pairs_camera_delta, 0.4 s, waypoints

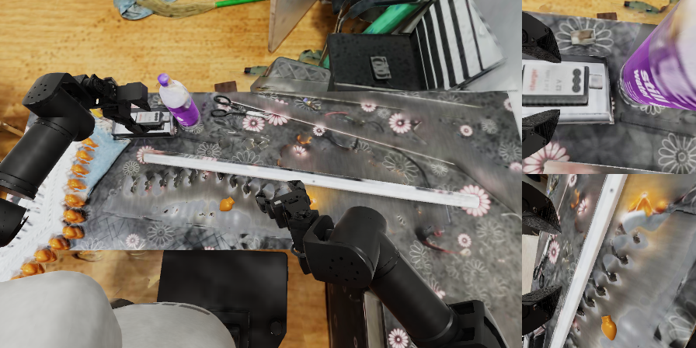R 40 38 726, -19 -29 94, -94 34 -9, 67. L -378 -182 896, 24 11 96, 3 99 -12, 61. Camera 854, 0 -26 -96

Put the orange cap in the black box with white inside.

R: grip=+1 | L: position x=-1 y=-5 z=-32 rotation rx=-0.1 ry=-0.2 rz=+0.2 grip=+9
